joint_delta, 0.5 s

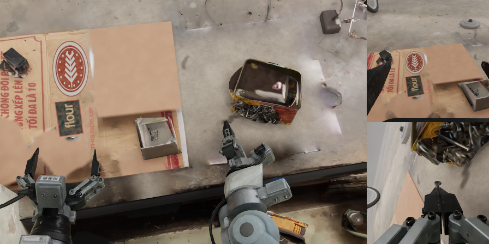R joints -70 77 -6 85 82 31 13, 503 -104 60, 93 -1 -37, -35 -40 -85, 3. L joints 102 -73 -33 -127 -12 12 1, 418 223 263, 95 -13 -28, -15 -99 -4, 101. Camera 108 53 1078, 38 -5 -92, -14 -99 0

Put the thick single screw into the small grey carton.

R591467467620528291798497
